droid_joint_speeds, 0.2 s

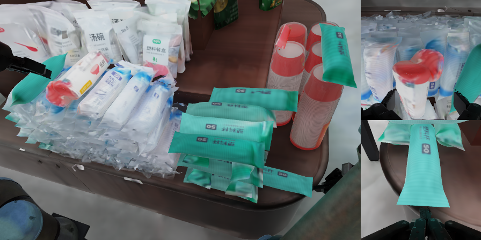R joints 49 -57 122 -126 -59 -317, 456 -418 34, 1 67 -74, 100 -2 0, 2. L joints 72 -128 112 -103 -81 -15, 370 454 537, 49 2 -87, -1 100 2, 88. Camera -18 -220 965, 55 33 -77, 33 -93 -17

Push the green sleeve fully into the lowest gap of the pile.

[0.01, 0.00, 0.00, -0.01, 0.01, 0.02, 1.00, 0.00, 0.00, 0.00, 0.00, 0.00, 0.00, 0.00]
